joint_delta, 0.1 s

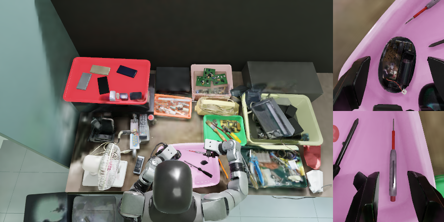R joints -37 -43 14 25 -4 -1 80, 278 -169 54, 6 60 -80, 99 -12 -2, 30. L joints -19 12 -28 -33 9 74 -26, 248 0 56, 48 -53 -70, -74 -67 0, 68. Camera -29 35 1148, 43 0 -90, 5 -100 2

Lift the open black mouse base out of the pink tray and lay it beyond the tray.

R500500500500500500500499 L498498499498501503501499
